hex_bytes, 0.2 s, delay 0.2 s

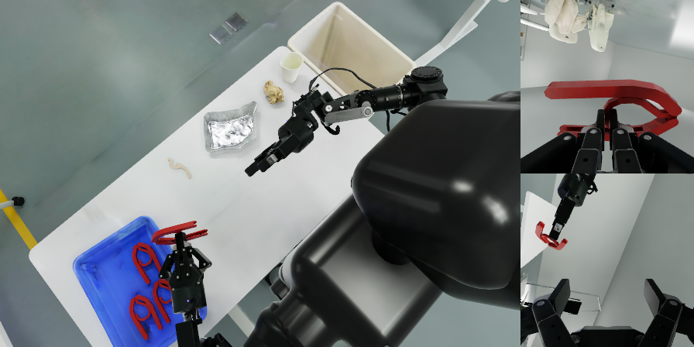R -16 691 193, -71 -16 -68, 34 -93 -14, 86. L -192 797 56, -22 10 97, -94 24 -24, 7. Camera 1121, 0 96 26, 100 0 0

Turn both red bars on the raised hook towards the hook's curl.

8027FE7F480080080000486C91980E6F1850746FFF
